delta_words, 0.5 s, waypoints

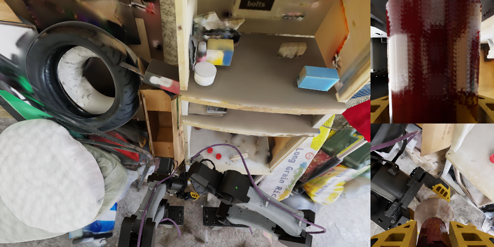R 42 749 225, -30 86 42, 85 4 53, 25. L 45 887 224, 92 40 -5, 6 0 100, 59. Camera 1482, -1 84 54, 100 1 0

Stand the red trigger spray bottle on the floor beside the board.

R right 3 down 12 near 2 tipnear 2 cw 1 tipright 2 close 25 L away 1 tipaway 0 open 19
